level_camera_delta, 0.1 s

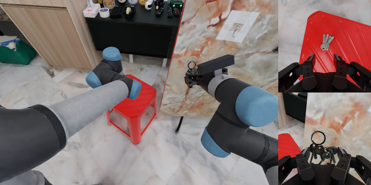R 236 393 360, -3 53 84, 94 -27 21, 63. L -120 662 452, 0 100 0, 34 -1 94, 42. Camera 750, 0 83 55, 100 0 0

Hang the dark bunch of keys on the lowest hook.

R553463490514524530460 L499501500500500500499
